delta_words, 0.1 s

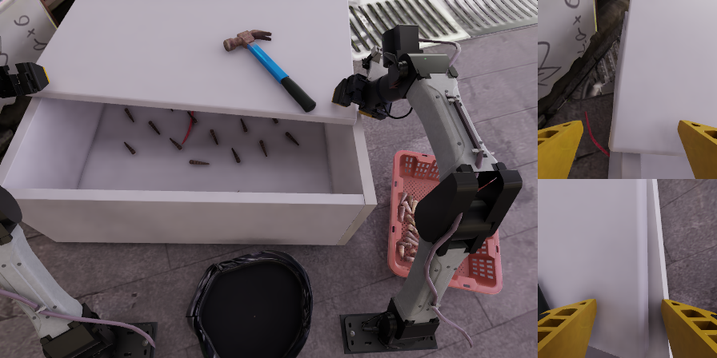R 239 613 497, -27 88 39, 94 33 -11, 62. L -532 613 532, 14 65 74, 97 -24 2, 93. Camera 926, 6 90 43, 100 -7 0

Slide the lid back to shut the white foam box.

R left 1 up 9 near 7 tipaway 2 tipleft 1 open 1 L right 12 down 8 away 7 cw 1 tipright 1 open 1
